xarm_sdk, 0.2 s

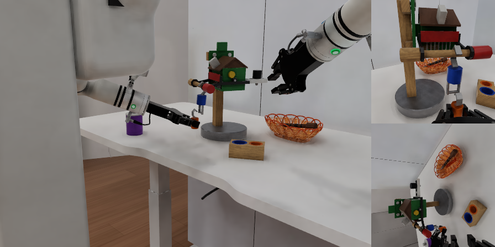R 264 -248 198, 35 77 -53, -22 -48 -85, 24. L 294 14 64, 76 -54 -37, -58 -81 0, 21. Camera -362 -607 282, 69 68 -24, 70 -71 0
right.set_servo_cartesian([264.1, -248.5, 197.9, -121.9, 0.2, -24.3])
right.set_gripper_position(315)
left.set_servo_cartesian([294.3, 14.5, 64.2, -180.0, -68.2, -35.6])
left.set_gripper_position(274)

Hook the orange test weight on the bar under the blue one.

right.set_servo_cartesian([264.2, -248.3, 198.1, -122.0, 0.2, -24.3])
right.set_gripper_position(328)
left.set_servo_cartesian([296.7, 14.4, 65.7, -179.2, -68.4, -35.2])
left.set_gripper_position(0)
